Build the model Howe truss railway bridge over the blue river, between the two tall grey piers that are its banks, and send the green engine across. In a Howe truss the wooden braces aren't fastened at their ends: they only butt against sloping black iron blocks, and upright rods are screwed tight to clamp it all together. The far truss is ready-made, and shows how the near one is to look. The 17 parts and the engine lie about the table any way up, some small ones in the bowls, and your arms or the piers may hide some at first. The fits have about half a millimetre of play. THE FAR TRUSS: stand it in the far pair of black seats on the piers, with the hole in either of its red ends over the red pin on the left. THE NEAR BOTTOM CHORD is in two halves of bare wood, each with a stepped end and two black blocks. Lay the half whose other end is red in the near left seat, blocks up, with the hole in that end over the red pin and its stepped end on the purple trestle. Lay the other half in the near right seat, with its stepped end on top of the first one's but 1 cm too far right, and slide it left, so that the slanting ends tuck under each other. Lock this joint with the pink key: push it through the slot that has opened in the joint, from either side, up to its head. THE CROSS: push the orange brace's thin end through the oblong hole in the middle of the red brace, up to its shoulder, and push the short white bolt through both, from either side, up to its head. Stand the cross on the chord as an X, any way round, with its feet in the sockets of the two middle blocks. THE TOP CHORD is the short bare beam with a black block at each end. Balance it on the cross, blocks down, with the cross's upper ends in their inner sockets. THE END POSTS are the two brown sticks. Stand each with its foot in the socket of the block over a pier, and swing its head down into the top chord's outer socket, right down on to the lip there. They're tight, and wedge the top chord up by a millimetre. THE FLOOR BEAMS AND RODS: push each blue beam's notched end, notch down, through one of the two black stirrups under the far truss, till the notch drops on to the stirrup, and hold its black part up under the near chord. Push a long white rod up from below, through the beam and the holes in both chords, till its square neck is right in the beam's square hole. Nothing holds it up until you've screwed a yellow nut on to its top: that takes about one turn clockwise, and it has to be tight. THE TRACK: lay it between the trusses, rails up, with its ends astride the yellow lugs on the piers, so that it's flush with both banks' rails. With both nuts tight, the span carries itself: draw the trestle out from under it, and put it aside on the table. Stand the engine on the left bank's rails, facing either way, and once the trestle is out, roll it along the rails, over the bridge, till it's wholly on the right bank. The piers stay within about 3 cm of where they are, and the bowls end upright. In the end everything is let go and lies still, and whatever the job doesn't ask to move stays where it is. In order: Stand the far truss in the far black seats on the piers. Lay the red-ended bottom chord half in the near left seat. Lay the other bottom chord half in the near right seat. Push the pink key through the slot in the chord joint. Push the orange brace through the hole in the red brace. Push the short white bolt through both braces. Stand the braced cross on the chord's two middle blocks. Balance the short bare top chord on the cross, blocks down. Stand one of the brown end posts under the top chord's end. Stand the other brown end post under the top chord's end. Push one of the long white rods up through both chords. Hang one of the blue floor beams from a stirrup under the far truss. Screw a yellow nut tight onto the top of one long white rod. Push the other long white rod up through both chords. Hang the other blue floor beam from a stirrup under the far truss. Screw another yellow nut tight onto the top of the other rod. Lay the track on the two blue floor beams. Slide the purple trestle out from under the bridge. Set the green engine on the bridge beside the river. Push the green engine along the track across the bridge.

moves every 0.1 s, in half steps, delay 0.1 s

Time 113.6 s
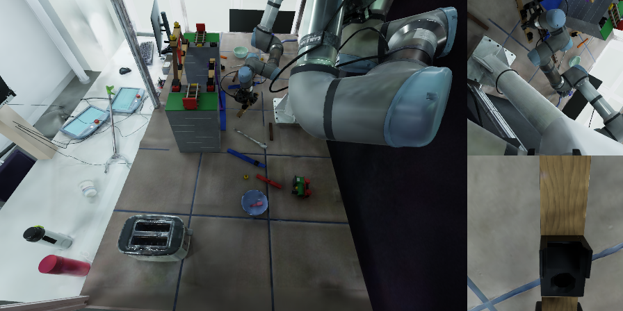C555 R530741530517594529415499553031 L583562430505562578445436554038

R498478500
R498488500
R498494502
hold
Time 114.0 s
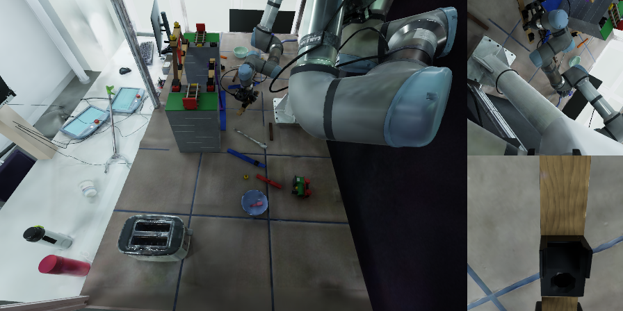C555 R530738530517594529415499553031 L583562430505562578445436554038

hold
hold
hold
hold
